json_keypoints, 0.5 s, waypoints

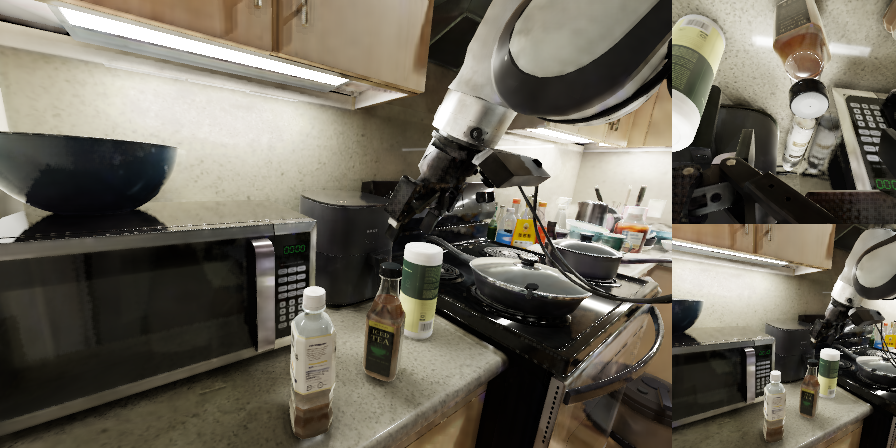R 583 103 278, 41 5 -91, -17 99 -2, 88. Camera 261 423 386, 85 -48 -21, -48 -88 5
{"arm": {"points": [533.6, 96.9, 387.6, 592.1, 50.1, 279.4, 573.8, 156.5, 277.4]}}

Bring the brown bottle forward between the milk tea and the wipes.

{"arm": {"points": [513.3, 94.3, 407.8, 572.8, 49.6, 299.2, 553.1, 156.2, 298.6]}}
